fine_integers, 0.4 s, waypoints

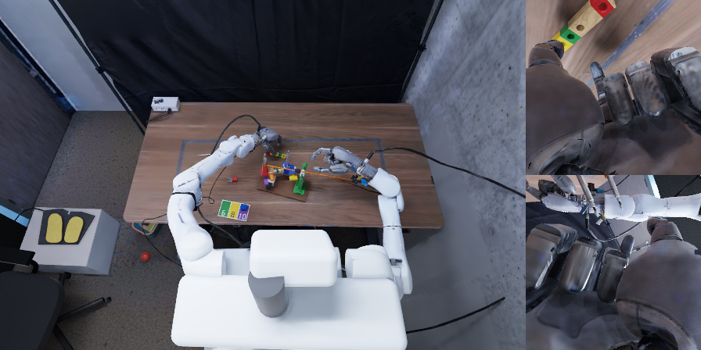R 435 -136 319, -11 91 -41, -95 -21 -22, 25, tips -51 -148 238, -47 -179 238, -25 -147 137, -3 -149 133, 15 -155 126. L 677 -1 63, 0 -15 -99, 96 -28 4, 39, tips -75 142 228, -74 191 228, -35 153 129, -16 156 127, 5 164 120. Camera -160 41 1321, 48 2 -88, -1 -100 -2
43490,-13645,31880,-17384,12077,9094,2496,-5118,-14754,23814,-4709,-17948,23781,-2460,-14659,13663,-317,-14859,13336,1501,-15462,12594,67651,-66,6269,24188,18106,-1312,3935,-7452,14215,22795,-7420,19093,22834,-3453,15287,12858,-1574,15577,12666,518,16395,11965

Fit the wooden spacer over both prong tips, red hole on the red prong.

43487,-13647,31878,-17378,12083,9089,2704,-5088,-14814,23795,-4688,-17894,23763,-2460,-14660,13662,-317,-14859,13336,1501,-15463,12594,67746,-927,1241,24245,18157,-1223,3621,-7389,14335,22774,-7408,19067,22831,-3453,15288,12858,-1567,15563,12687,518,16395,11965
